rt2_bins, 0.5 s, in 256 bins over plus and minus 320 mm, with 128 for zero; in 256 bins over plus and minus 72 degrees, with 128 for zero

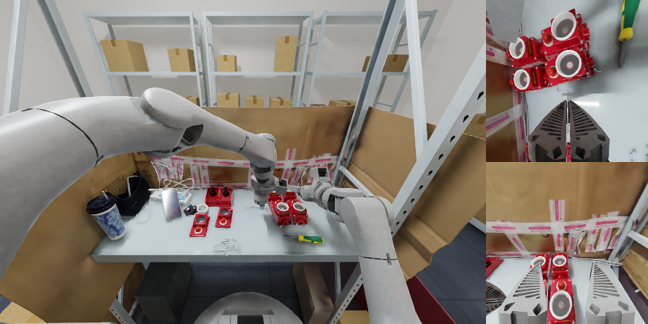R 500 -249 146, 87 0 -50, 0 -100 0, 119. L 465 -64 52, 31 -7 -95, -94 8 -32, 3. Base. Camera -117 26 618, 88 0 -48, 0 -100 0

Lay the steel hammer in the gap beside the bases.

0 128 128 128 128 128 128 3 166 145 123 130 108 137 255 128 128 128
